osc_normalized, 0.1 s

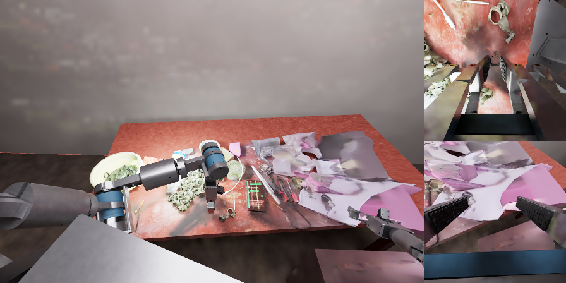R 626 -402 104, 74 1 -68, 2 -100 1, 92. L 460 178 49, 1 0 -100, -92 -39 -1, 21. Base. Head 21 43. Camera 47 20 855, 68 25 -68, 35 -94 0

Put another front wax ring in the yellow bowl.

[0.000, 0.000, 0.000, 0.000, 0.000, 0.000, -0.97, -0.003, 0.054, 0.126, -0.008, -0.002, -0.004, 0.67, 0.000, 0.000, 0.000, 0.000, 0.000]
